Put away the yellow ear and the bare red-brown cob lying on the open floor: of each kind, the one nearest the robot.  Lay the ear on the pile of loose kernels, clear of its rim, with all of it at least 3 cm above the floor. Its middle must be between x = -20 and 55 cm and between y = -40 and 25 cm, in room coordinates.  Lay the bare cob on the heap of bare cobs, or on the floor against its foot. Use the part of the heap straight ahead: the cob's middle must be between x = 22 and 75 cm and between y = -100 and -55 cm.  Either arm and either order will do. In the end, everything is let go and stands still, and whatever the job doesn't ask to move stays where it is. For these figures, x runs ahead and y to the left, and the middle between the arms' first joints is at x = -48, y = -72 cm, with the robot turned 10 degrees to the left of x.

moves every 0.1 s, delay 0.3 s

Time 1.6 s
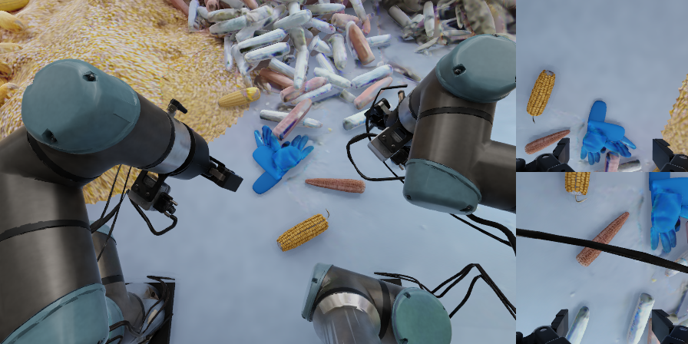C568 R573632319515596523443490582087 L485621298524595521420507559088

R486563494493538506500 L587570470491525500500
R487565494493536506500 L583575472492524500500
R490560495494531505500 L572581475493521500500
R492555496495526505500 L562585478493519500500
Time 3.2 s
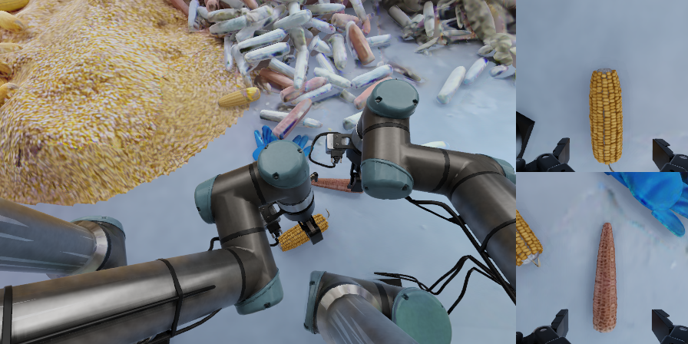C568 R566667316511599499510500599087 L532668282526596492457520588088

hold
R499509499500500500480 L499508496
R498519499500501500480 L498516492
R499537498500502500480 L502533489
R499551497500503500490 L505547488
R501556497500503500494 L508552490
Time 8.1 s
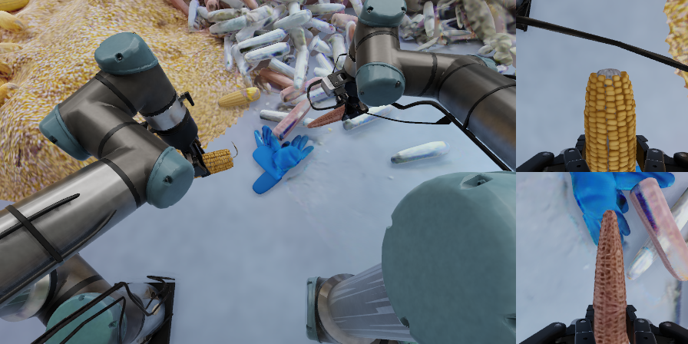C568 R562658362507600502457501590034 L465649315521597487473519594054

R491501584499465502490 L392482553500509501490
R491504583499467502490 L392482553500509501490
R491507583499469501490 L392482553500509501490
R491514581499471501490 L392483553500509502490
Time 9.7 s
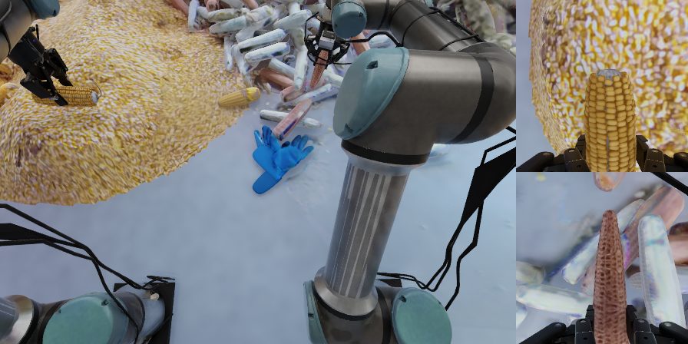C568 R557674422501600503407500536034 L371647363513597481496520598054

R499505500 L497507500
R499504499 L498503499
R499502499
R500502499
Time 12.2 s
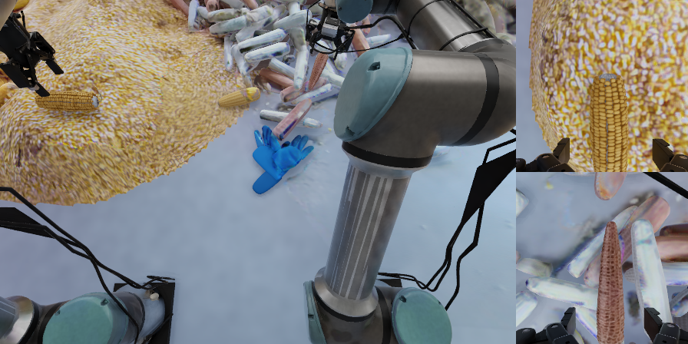C568 R556662422501600502407500536080 L366639367513597481496520598087

R500484499 L498487503
R500491500 L499494502
R500494500 L500498501
R500496500
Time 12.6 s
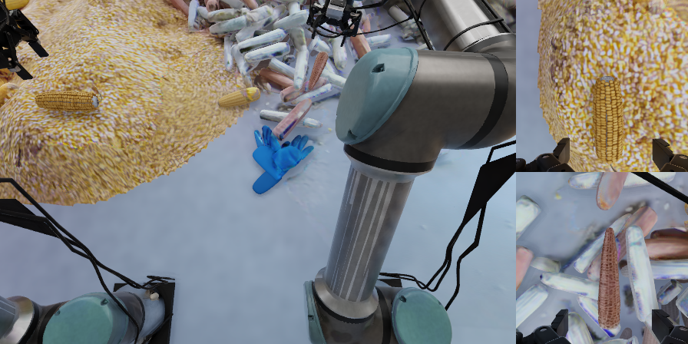C568 R556651422501600502407501536087 L365628369513597481496520598087

R500497500 L500502500
L500503500
L500503500
L500502500
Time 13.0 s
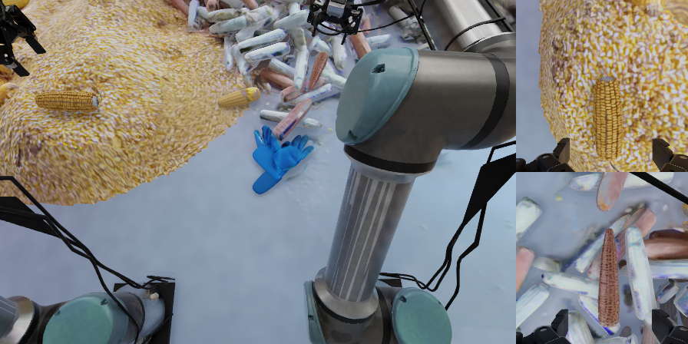C568 R556650422501600502407501536087 L364626369513597481496520598087

L501502499
hold
hold
hold
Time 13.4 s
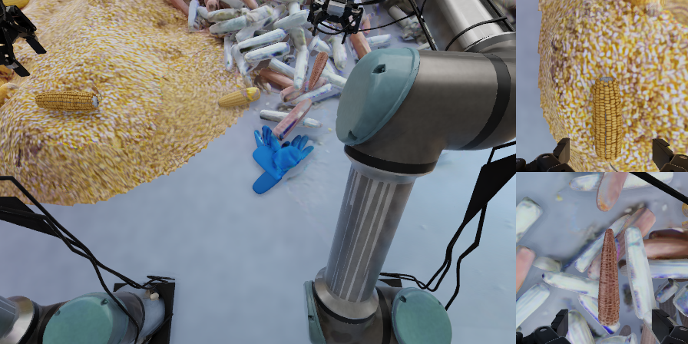C568 R556649422501600502407500536087 L364627369513597481496520598087

hold
hold
hold
hold
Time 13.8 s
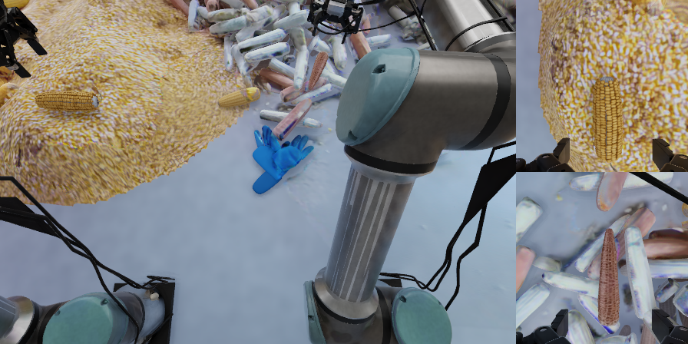C568 R556649422501600502407500536087 L364627369513597481496520598087

hold
hold
hold
hold
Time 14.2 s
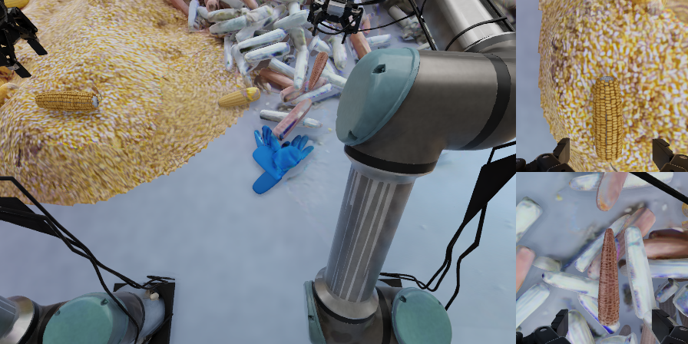C568 R556649422501600502407500536087 L365627369513597481496520598087

hold
hold
hold
hold
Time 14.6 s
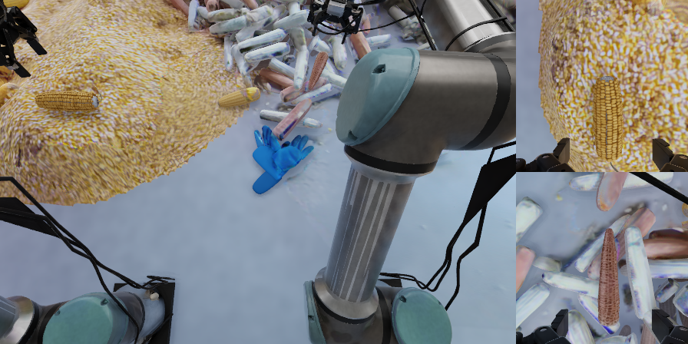C568 R556649422501600502407500536087 L365627369513597481496520598087

hold
hold
hold
hold
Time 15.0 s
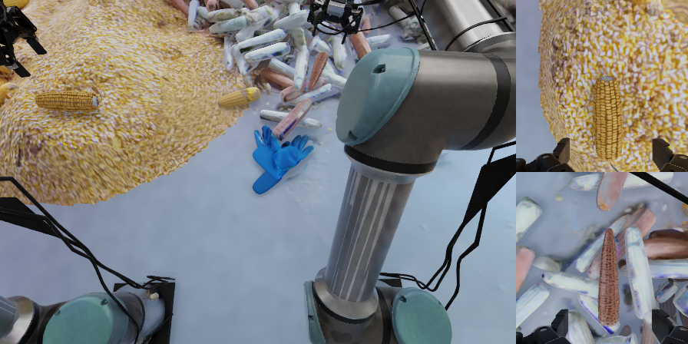C568 R556649422501600502407500536087 L365627369513597481496520598087

done
